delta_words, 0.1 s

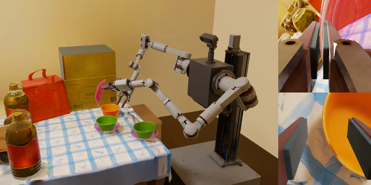R -146 797 1905, -45 83 -32, -82 -26 51, 39. L -219 543 1578, -87 23 42, 46 68 57, 3. Base. Camera 905, 0 34 94, 100 0 0

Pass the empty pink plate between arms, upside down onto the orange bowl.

R right 0 tipaway 0 open 1 L right 21 up 31 away 52 tipnear 9 cw 6 tipleft 10 close 3 B500500500
